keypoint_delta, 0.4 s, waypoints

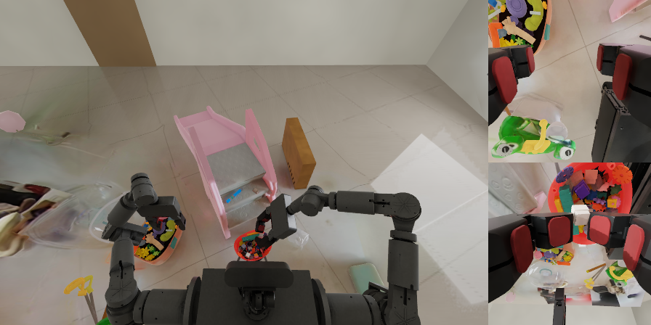R 58 1103 418, -46 89 -1, 1 -1 -100, 2. L -406 1102 458, -2 100 1, 100 2 -1, 106. Camera 1623, -1 77 63, 100 1 0

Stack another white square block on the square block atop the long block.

R520518615518498549501498562 L500500500500500500500500500
